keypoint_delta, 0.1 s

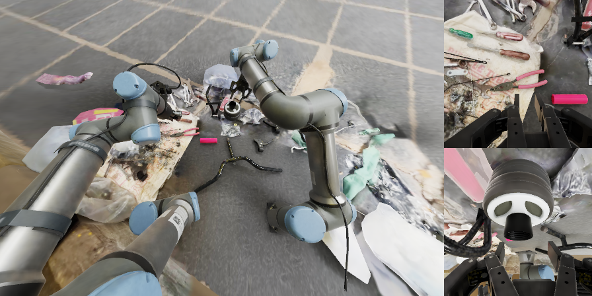R 71 612 596, -43 66 -62, 83 2 -56, 63. L -260 527 394, 0 94 34, 100 0 -2, 24. Camera 747, -2 92 40, 100 2 0

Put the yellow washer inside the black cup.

R488465449540541521533543547 L500500500496500500505500500
